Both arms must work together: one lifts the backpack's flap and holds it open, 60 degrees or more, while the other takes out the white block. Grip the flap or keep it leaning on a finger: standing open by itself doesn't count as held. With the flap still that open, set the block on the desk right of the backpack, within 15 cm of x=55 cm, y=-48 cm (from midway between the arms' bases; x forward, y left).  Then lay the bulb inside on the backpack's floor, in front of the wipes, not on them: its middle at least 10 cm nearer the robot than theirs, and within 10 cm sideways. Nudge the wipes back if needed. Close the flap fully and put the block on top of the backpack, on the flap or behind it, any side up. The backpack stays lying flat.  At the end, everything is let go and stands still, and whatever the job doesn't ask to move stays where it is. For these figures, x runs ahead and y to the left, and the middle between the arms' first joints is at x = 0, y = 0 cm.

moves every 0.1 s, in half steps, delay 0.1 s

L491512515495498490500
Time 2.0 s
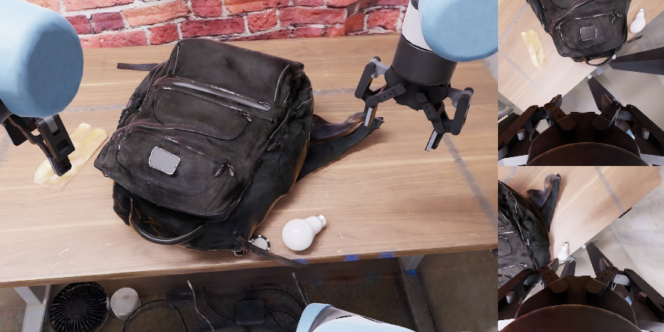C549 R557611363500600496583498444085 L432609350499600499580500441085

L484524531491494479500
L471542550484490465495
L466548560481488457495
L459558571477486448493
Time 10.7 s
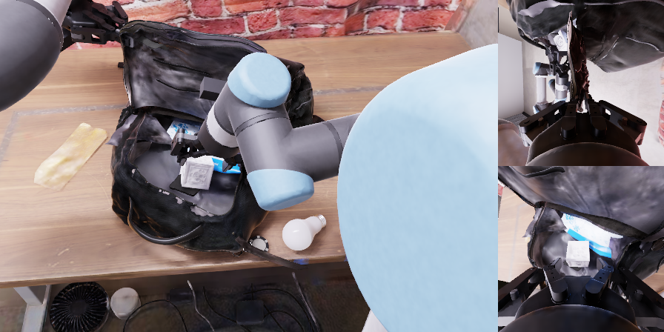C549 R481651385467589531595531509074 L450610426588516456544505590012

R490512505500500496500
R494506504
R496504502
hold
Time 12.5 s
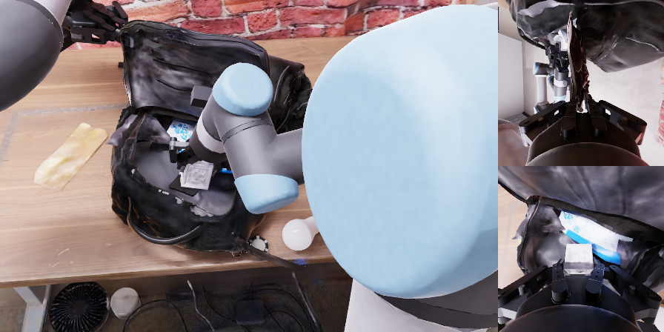C549 R478657388470590531595529509050 L450610426588516456544505590012

R527422456
R534408446
R548392439
R558388438
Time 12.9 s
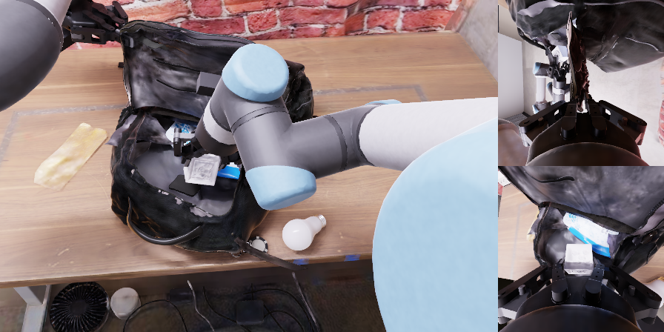C549 R483643380470590531595529509050 L450610426588516456544505590012

R589402452504500498490
R613422466508498497490
R637460493510498495490
R642486510510498495490
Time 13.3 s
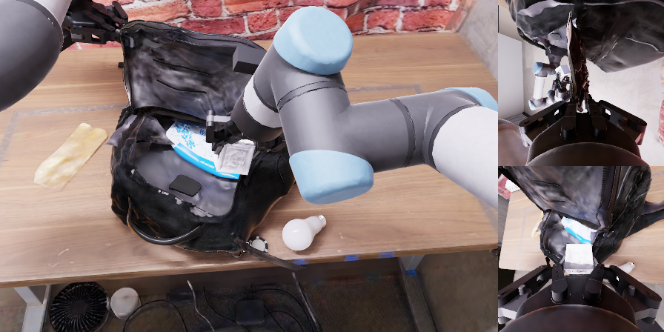C549 R499626372471589534596527511050 L450610426588516456544505590012

R647508524512498495490
R647510526515498493490
R646514528517496491490
R645514526517496491490
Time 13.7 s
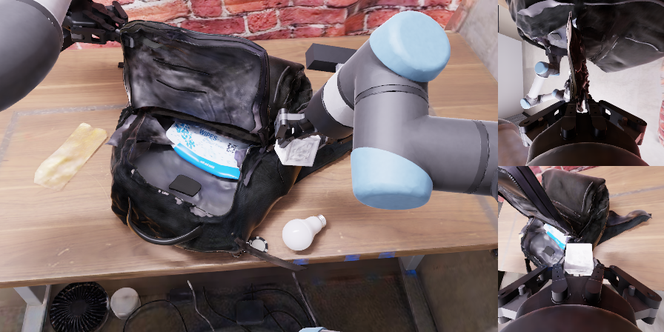C549 R526626376474587541596522514050 L450610426588516456544505590012

R645514526519496491490
R645514526519496491490
R644520530521496489490
R642526534521496489490
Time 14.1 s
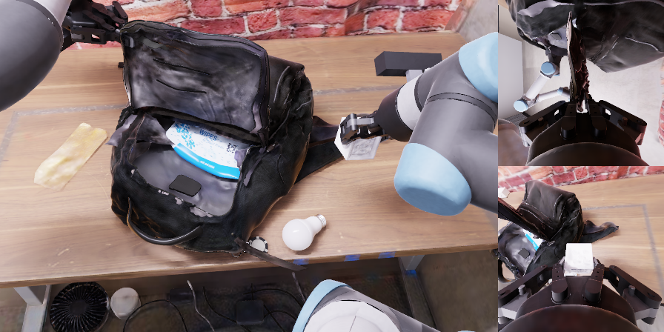C549 R553629381478583551597514519050 L450610426588516456544505590012

R633544543519496489490
R625556549519496491490
R606580557517496493490
R592592562515498493490
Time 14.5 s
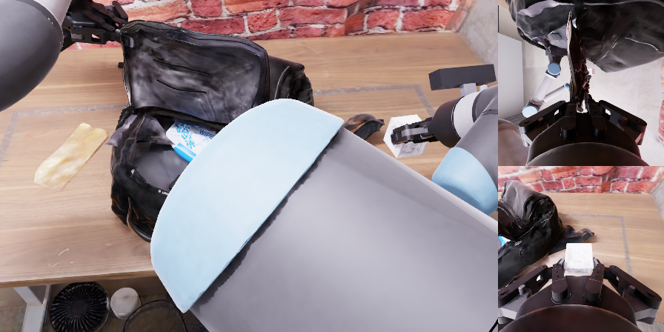C549 R577637389481578560597505523050 L450610426588516456544505590012

R566608569508498495490
R548614567506498496490
R526606560
R514592553
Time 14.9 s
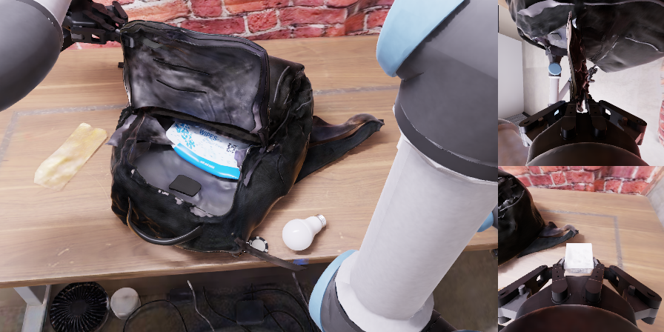C549 R589656402483574565597501525050 L450610426588516456544505590012

R507566541
R504554530
R503526514
R502512506
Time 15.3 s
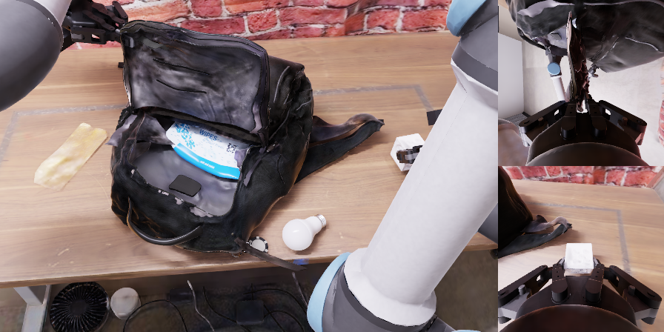C549 R590668409483574565597501525050 L450610426588516456544505590012

hold
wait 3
R500506500
R500514500
R500520500
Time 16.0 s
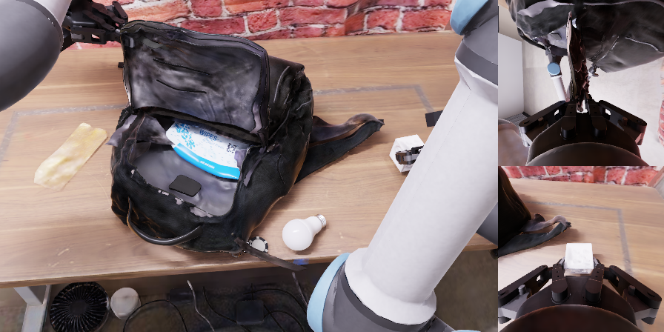C549 R591670409483574565597500525050 L450610426588516456544505590012

R500520498
R498516498
R498512498
R498508498502500500522
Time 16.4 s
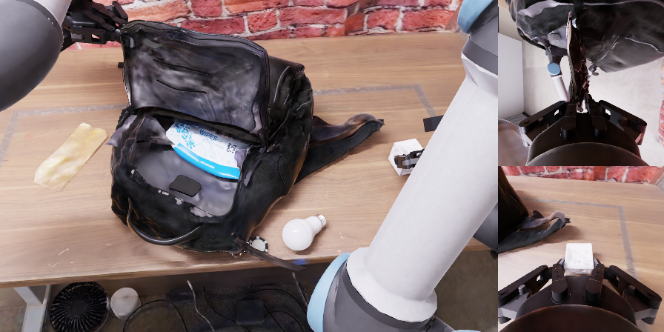C549 R591672410483574565597500525050 L450610426588516456544505590012

R498508498500500500522
R498508498500500500522
R498506496498500500517
R498504498500500500506
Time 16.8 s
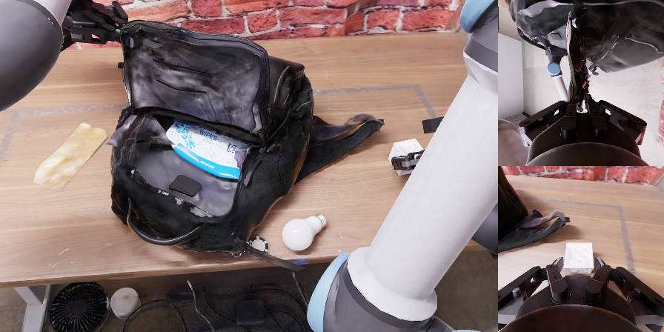C549 R591673410483574566597499525069 L450610426588516456544505590012

R498502498
hold
hold
hold
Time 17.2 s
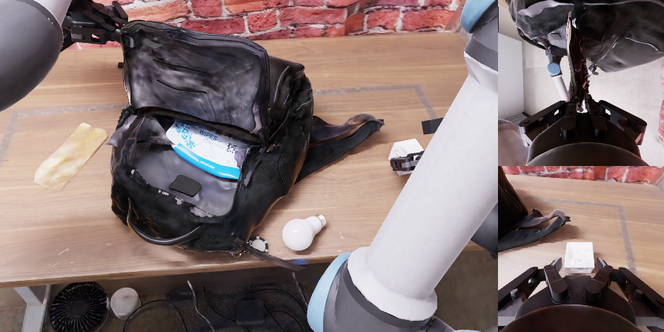C549 R591674409483574566597500525073 L450610426588516456544505590012

hold
R502470494
R503442488
R494404472494508504513
R483390461487516507513
R442410436475530512512
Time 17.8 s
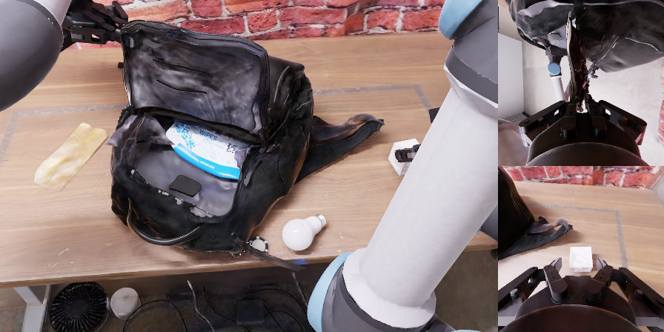C549 R590662406484575564597502522079 L450610426588516456544505590012

R409444420467538516500
R386480408458548521500
R386488410454552523500
R390496414452556525500
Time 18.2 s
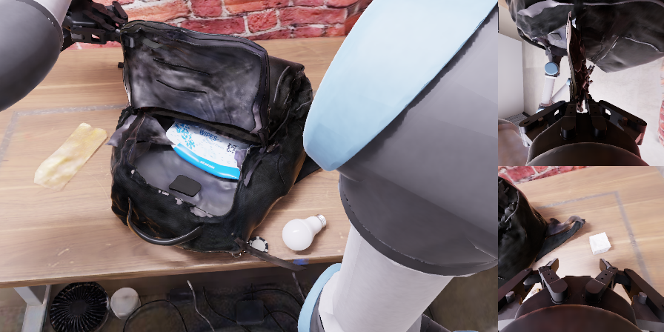C549 R574652391489586549599515495085 L450610426588516456544505590012

R393496419450556525500
R393496419450558525500
R387494416450556525500
R382498414456550523500
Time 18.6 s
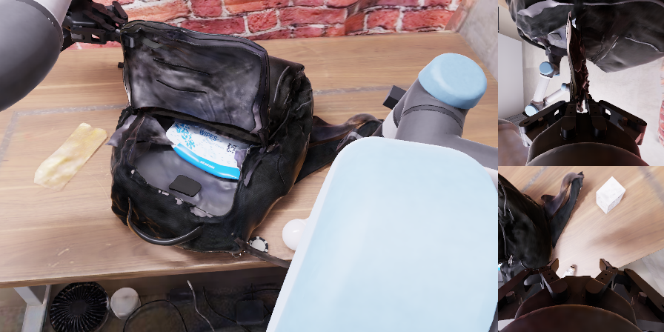C549 R553652376487596523586522454085 L450610426588516456544505590012

R380504414463544520500
R400532433473534514500
R421558455479524511500
R453566481490512505500
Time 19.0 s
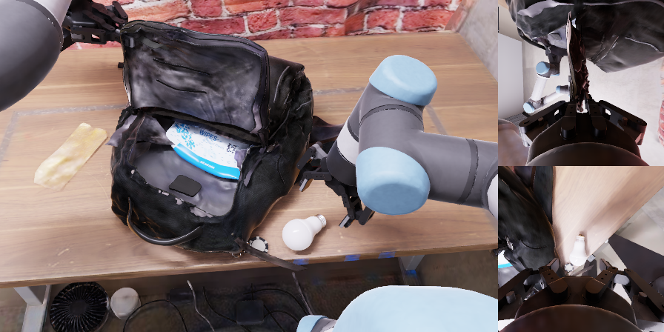C549 R533655361479598506568518429085 L450610426588516456544505590012

R472558492494506502500
R490532499
R496514498
hold
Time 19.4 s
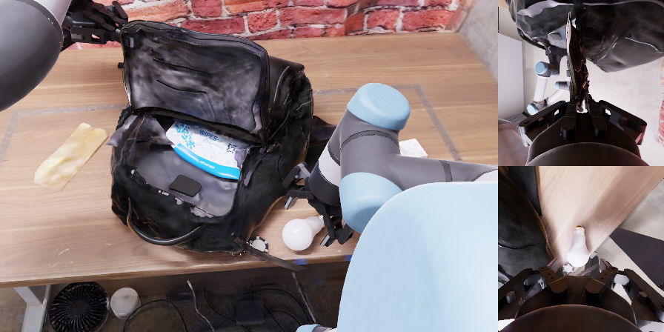C549 R528665360478598502564516425085 L450610426588516456544505590012

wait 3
R494514502500502500500
R488528503500506500500
R486530503500508500500
R490524503500506500500
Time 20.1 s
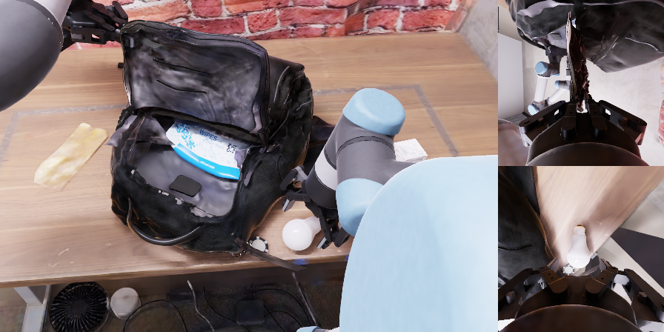C549 R527667360478598503563516424085 L450610426588516456544505590012

R496512502
R498506500
hold
hold
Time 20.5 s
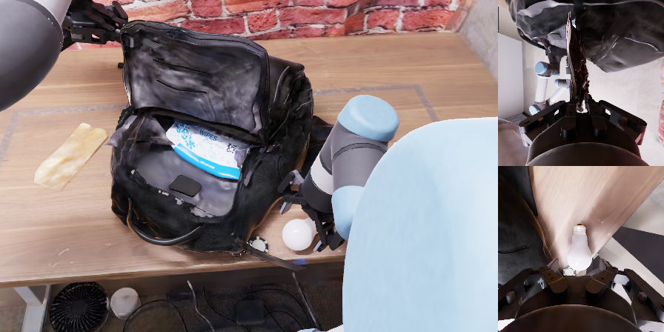C549 R526670360478598503561516423085 L450610426588516456544505590012

hold
R498516502
R496532504
R494536504
R496528502
R498516502500500500460
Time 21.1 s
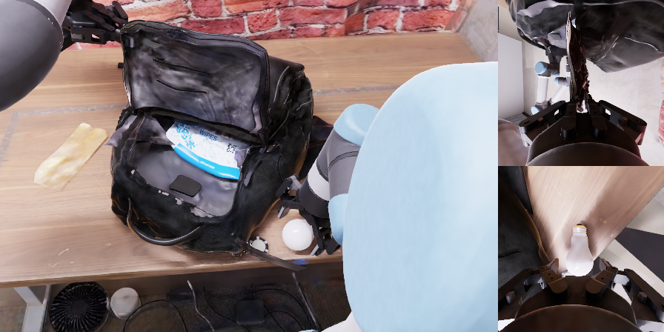C549 R525674361478598504561517423085 L450610426588516456544505590012

R498510500500500500460
R498502500500500500460
R498502500500500500460
R500500500500500500460
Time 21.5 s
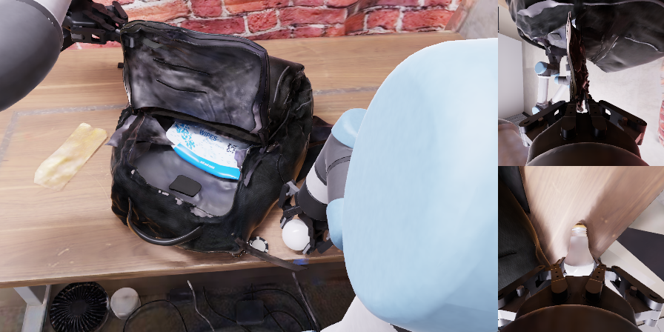C549 R525676361478598504561517423055 L450610426588516456544505590012

R500500502500500500460
R502472500500500500460
R504446502
R506406504502504500490
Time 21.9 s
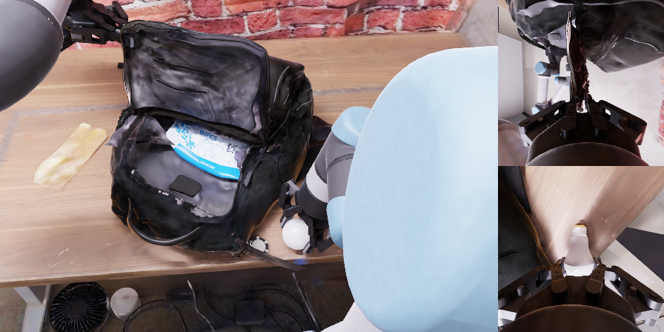C549 R525673361478598503561516423055 L450610426588516456544505590012

R508390507500506500490
R501368510498526502490
R495360516496544502490
R477376520494570502490
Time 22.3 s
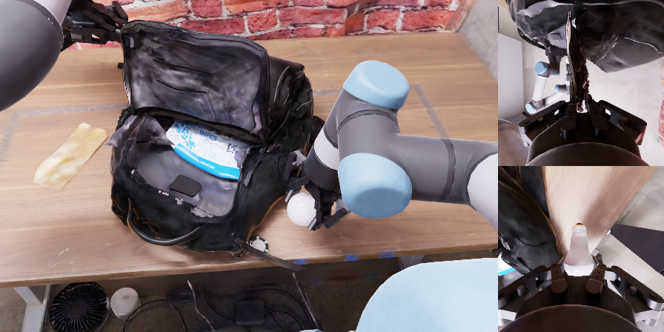C549 R526653362478597504554516417055 L450610426588516456544505590012

R464400522494580502490
R450434523492586501490
R448448523492586501490
R440466524492586501490
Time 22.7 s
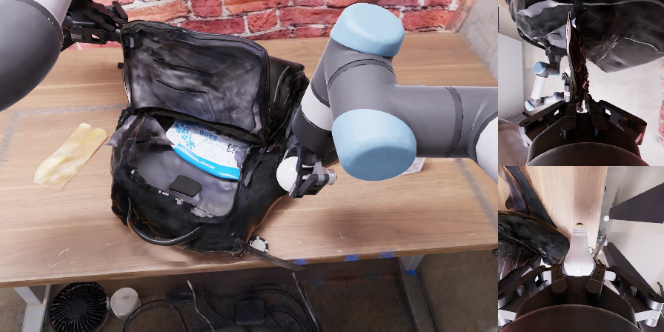C549 R519636365481598510506511401055 L450610426588516456544505590012

R438472526492586503490
R426484531492586503490
R418488533492586503490
R399496539492586501490
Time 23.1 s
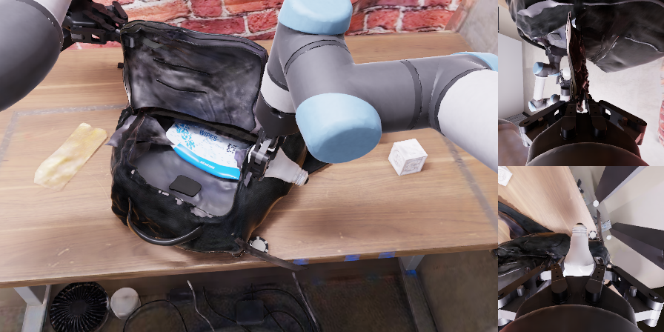C549 R506632370486598513452505412055 L450610426588516456544505590012

R389500543492586501490
R384526550492576501490
R390548553494566502490
R421570547496540502490
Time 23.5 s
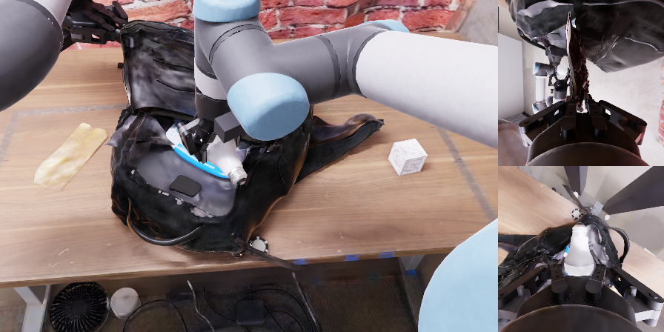C549 R487635378492599514415501448055 L450610426588516456544505590012

R449578537500520500490
R478568525
R487556517
R495528510
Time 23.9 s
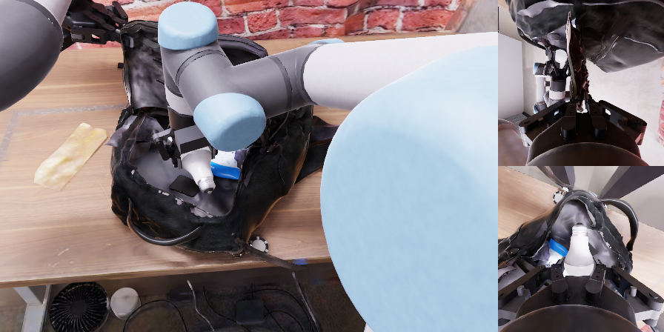C549 R478647384494599514408500460055 L450610426588516456544505590012

R498514504
hold
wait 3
R500518500
R500536500
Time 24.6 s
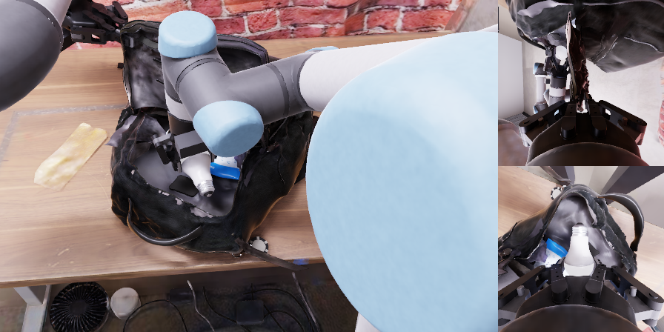C549 R477650385494599514408500460055 L450610426588516456544505590012

R500548500
R500544500
R500538500
R500534500
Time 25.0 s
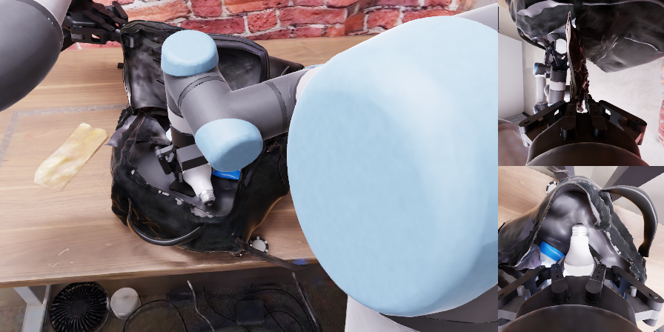C549 R477658385494599514408500460055 L450610426588516456544505590012

R500526500
R500520498
R500512498498500500514
R502510498498500500514
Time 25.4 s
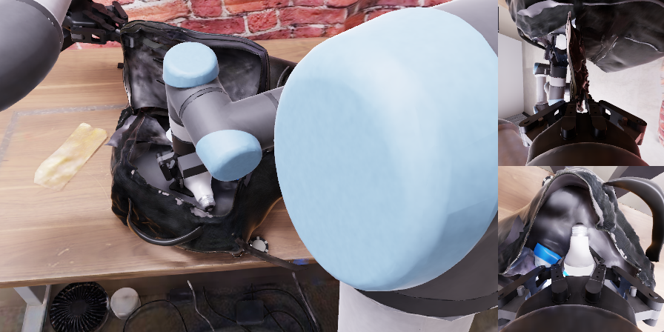C549 R477662386494599514408500460055 L450610426588516456544505590012

R502508496498500500514
R502506496500500500510
R500504498
hold
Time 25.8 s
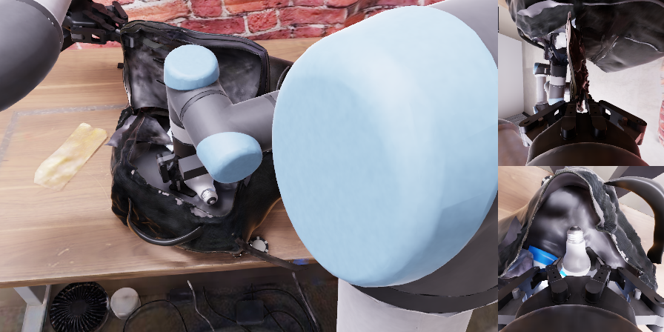C549 R477663385494599514408500460068 L450610426588516456544505590012

hold
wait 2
R503474492
R505448484
R506410474
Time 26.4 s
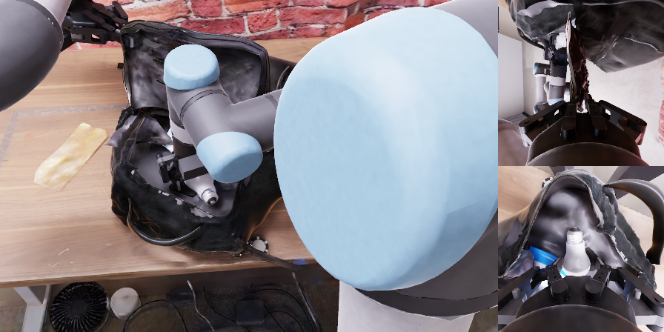C549 R478661384494599514408500460068 L450610426588516456544505590012

R506392470
R520370465
R532364466
R571386481500502500500
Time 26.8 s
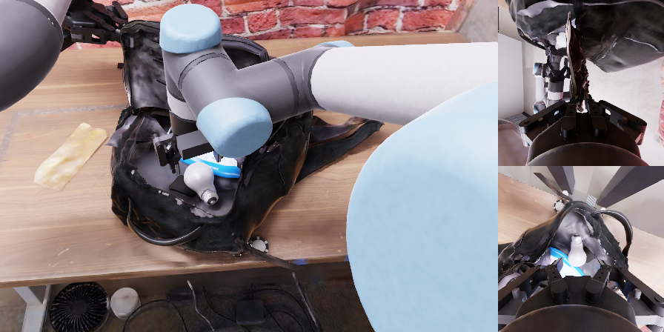C549 R480642378494599513408500460068 L450610426588516456544505590012

R603412495
R633456513498504500500
R641482522496504500500
R646506528496506498505 L497502490508500499514
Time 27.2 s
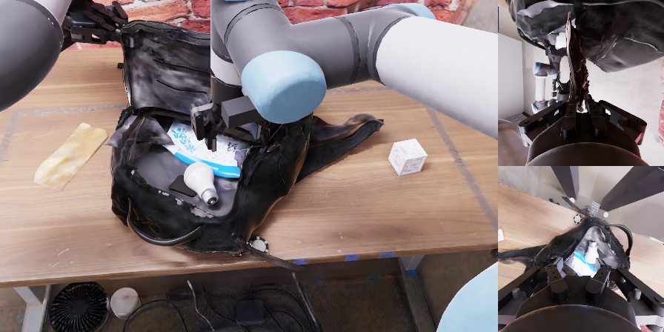C549 R499628378495599512408500461068 L450610426588516456544505590012

R644508528496504498505 L491502479516498495514
R645508526496506498506 L486502465525498492514
R645508526494506500500 L482502463529500488505
R645508526494508498500 L479506452537500484500
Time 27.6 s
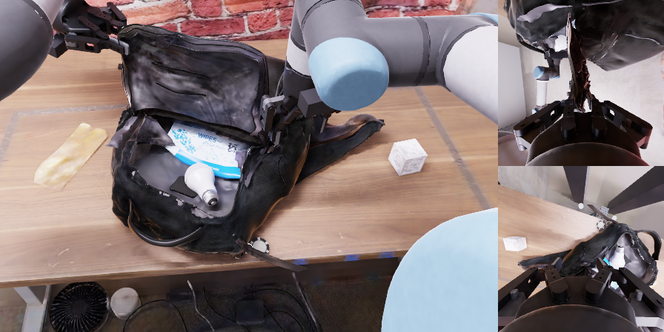C549 R526630383496600509406500465074 L449610422589518458544494590026

R645508526494506498500 L474510446543500483500
R645508526494508498500 L469520432554498480500
R646510528494508498500 L467528428560498478500
R642520534494508498505 L465542423568498475500
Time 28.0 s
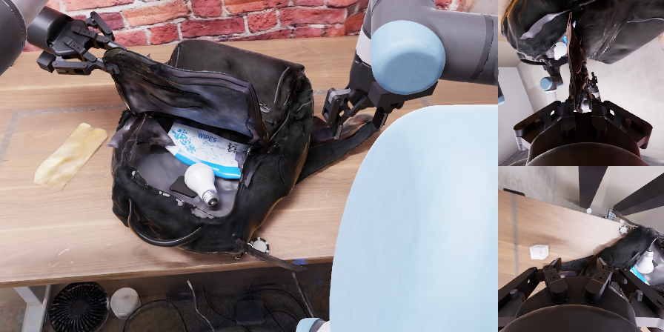C549 R553632388498600505405500469075 L444614411591519463542464584026

R640528538494506498505 L465552423572498473500
R625552547494506498506 L467566430574500471500
R615568554496504498500 L470574436574500471500
R588590562496504498500 L475580450570500473500
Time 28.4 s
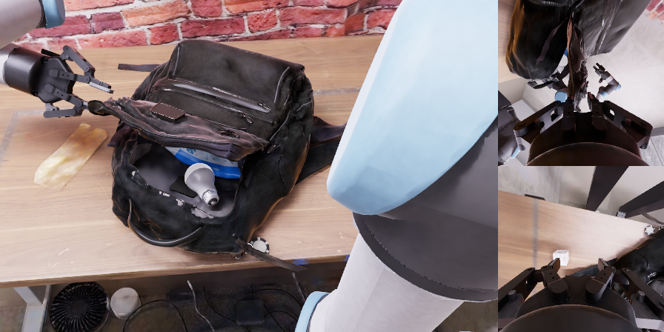C549 R577639395499600501404500473080 L439624397594517471532425558026

R572598565 L479580458566498474500
R544598559 L484574473558498478508
R531588550 L487570481552498479508
R516566537 L493560489541498485520
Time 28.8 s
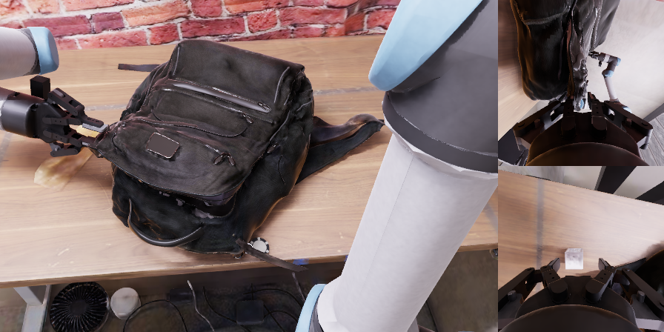C549 R588657406500600500403500474081 L436638390596512477518404523030

R510550531 L494554494535498486513
R505524518 L494542498527498490520
R503508508 L494538500523498490509
R502498502 L496522500512498495508
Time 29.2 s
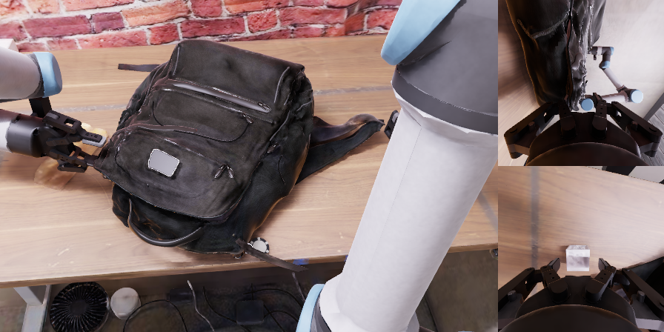C549 R590665411500600500403500474081 L436647388597509479509400502051

L496512500
L496504500
L496504500
L496504500
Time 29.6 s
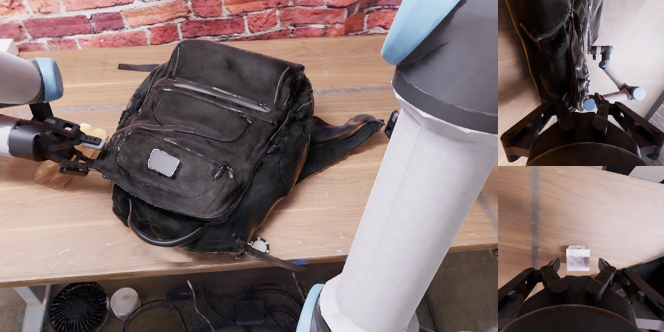C549 R590665411500600500403500474081 L435649388598508480508400498055

hold
hold
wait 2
R502514502
R504530502
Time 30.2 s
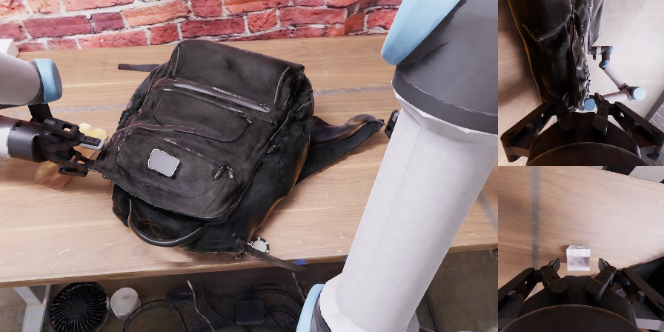C549 R590665411500600500403500474081 L435649388598508480508400498055

R504534502
R504528500
R502516498
R500510496
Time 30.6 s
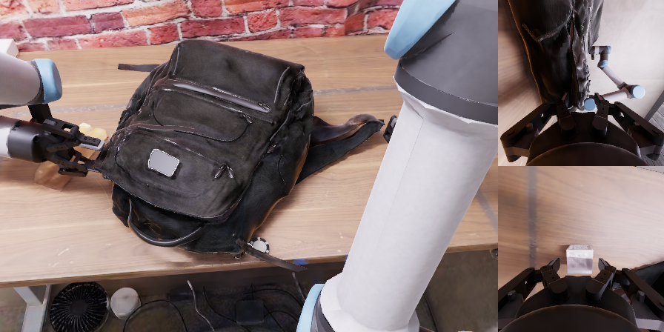C549 R591670412500600501403501474081 L435649388598508480508400498055

R500506496
R500506496
R500504496
hold
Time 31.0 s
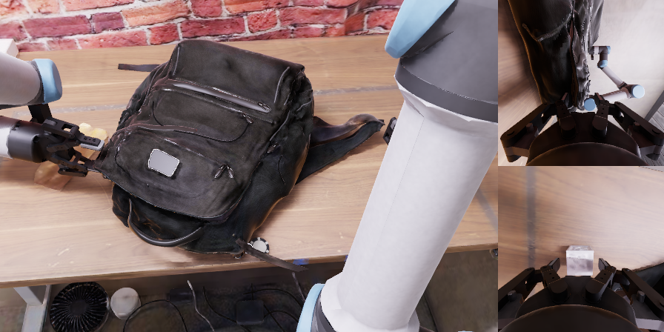C549 R591671411500600500403500474081 L435649388598508480508400498055

hold
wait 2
R500514500 L472496506
R500528500 L445494512
R500532500 L411482518
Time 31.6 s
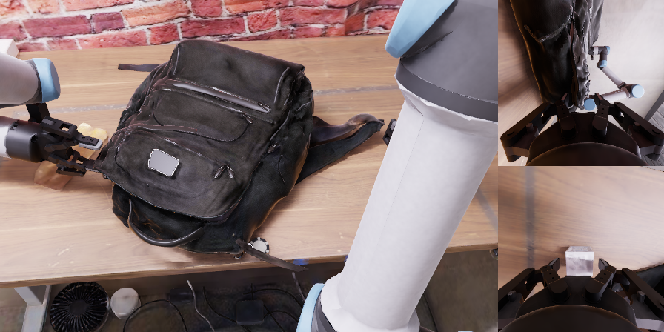C549 R591672411500600500403500474081 L432649389598508480508400498055

R500526500 L396470521
R500516500500500500460 L402448519
R500510498498500500460 L419434517
R500504498498500500460 L445436510
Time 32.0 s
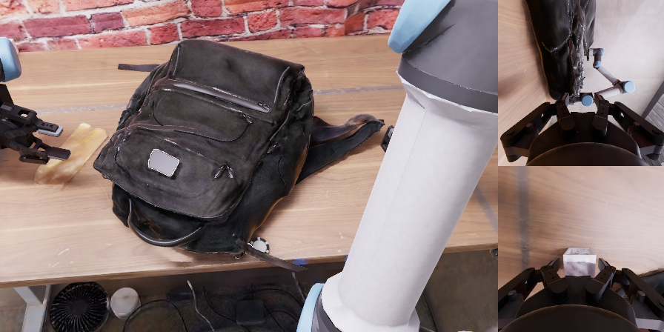C549 R591676411500600500403500474073 L415642392598508481508400498055

R500504500500500500460 L457450509
R500502502500500500460 L480474505
R500502500500500502460 L492488501
R494474500500500502460
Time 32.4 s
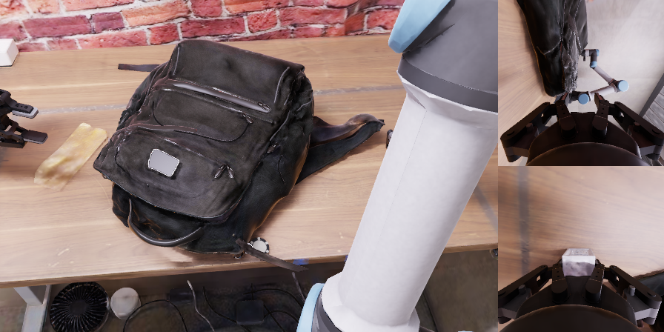C549 R591676411500600500403500474050 L408635394598508481508400498055

R486446499500500500460
R478406499
R474386498
R458366497
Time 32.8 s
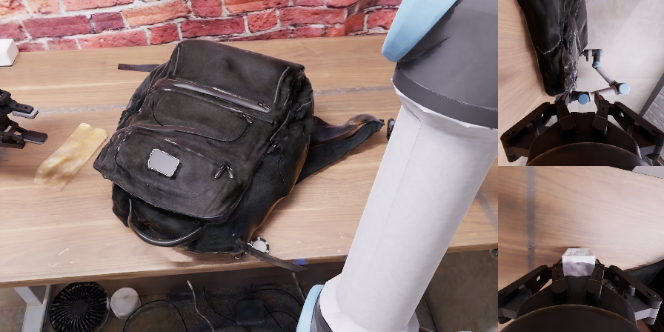C549 R589666411500600499403500474050 L408635394598508481508400498055

R446362494
R423368489
R409376486
R387398480
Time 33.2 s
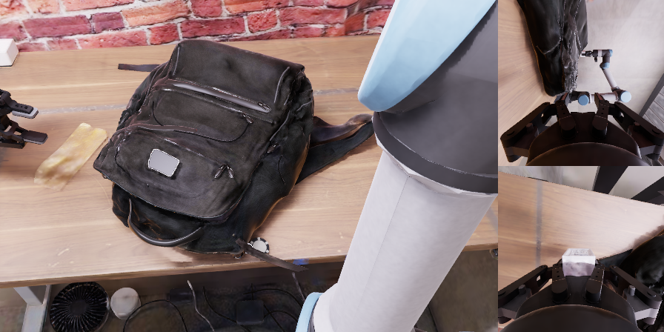C549 R578642409500600499403500475050 L408635394598508480508400498055

R375414478
R362442473
R356458470
R352478468
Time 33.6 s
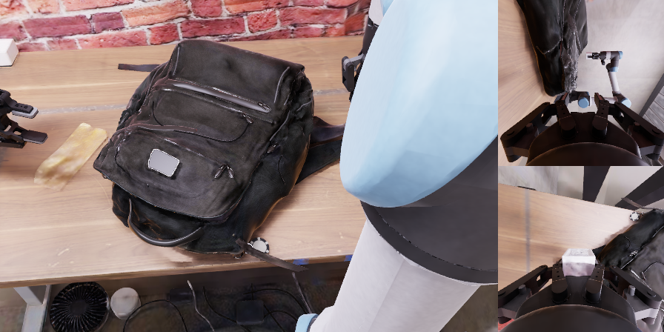C549 R555628404500600499403500475050 L408634394598508480508400498055

R352486468
R350494468
R350494466
R350496466
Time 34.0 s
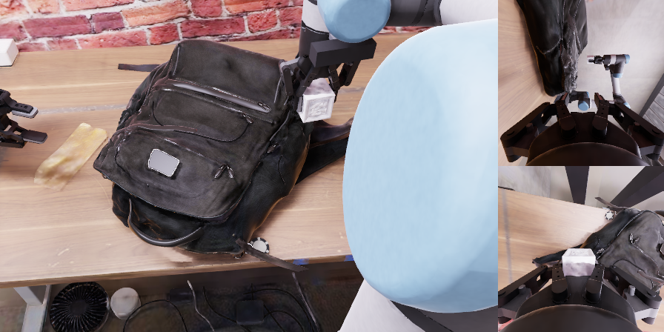C549 R528626398500600500403500474050 L408634394598508480508400498055

R352496468
R354500468
R356500468
R379522474
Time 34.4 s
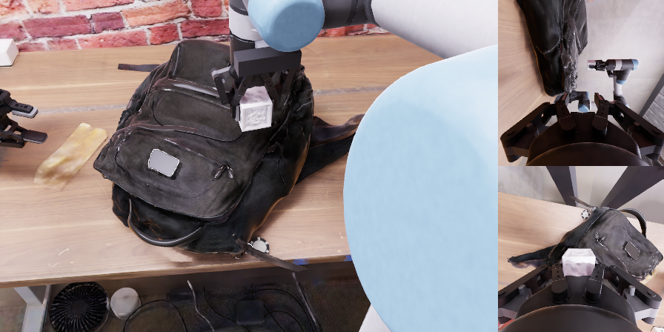C549 R501626392500600500403500474050 L408634394598508480508400498055

R403540481
R443552490
R464550494
R486532497
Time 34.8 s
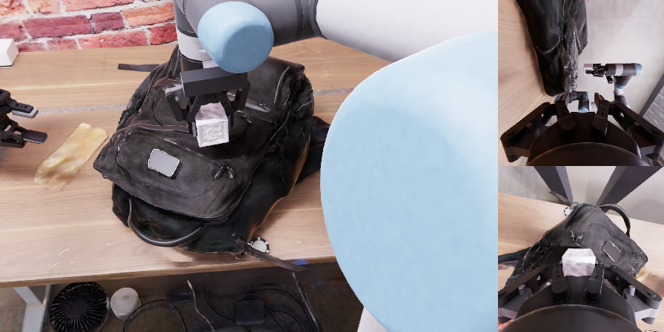C549 R485633389500600500403500474050 L408634394598508480508400498055

R492514497
hold
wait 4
R500510500
R500520500
